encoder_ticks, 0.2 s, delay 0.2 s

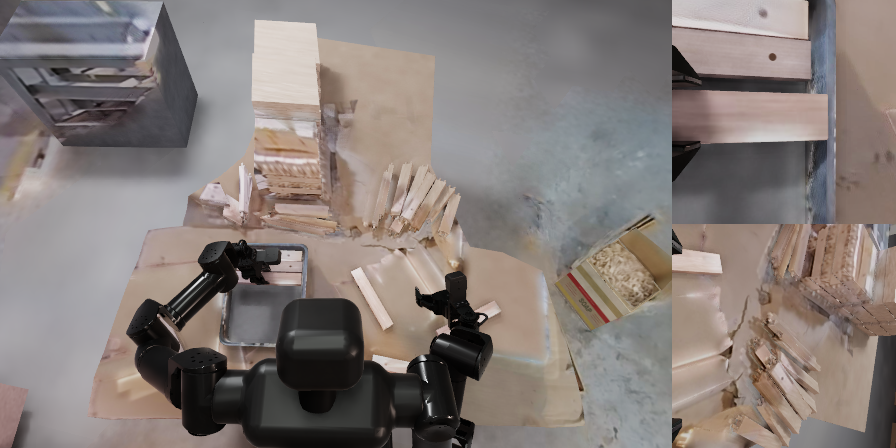R joints 26 -8 -25 -153 11 68 52, 361 -320 260, 79 25 -56, 30 -96 -1, 107. L joints -32 47 -54 -90 -7 28 -66, 443 218 66, 0 -34 -94, -100 1 0, 41. Camera -89 -27 1428, 48 0 -88, 2 -100 1
2341,1957,1762,307,2173,2826,2635,107,1686,2583,1433,1018,1965,2362,1293,41

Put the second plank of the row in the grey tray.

2341,1957,1762,307,2173,2826,2635,107,1675,2558,1425,1074,1959,2331,1300,27
